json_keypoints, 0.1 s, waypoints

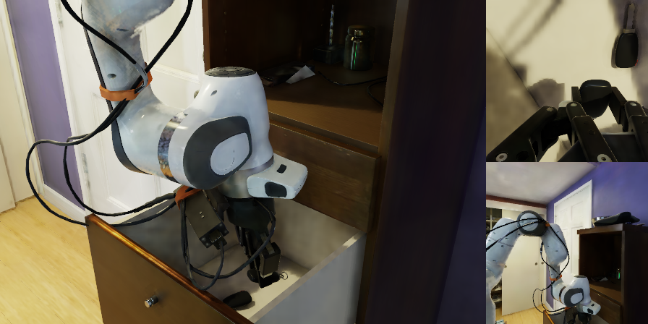R 496 -107 -15, 12 -8 -99, 35 94 -3, 32. Camera 28 -562 512, 61 65 -45, 73 -69 0
{"arm": {"points": [482.0, -97.4, 103.3, 487.1, -131.2, -14.7, 505.4, -82.2, -16.3]}}

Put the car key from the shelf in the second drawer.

{"arm": {"points": [487.2, -97.0, 71.7, 505.1, -116.6, -45.7, 511.8, -97.4, -46.1]}}
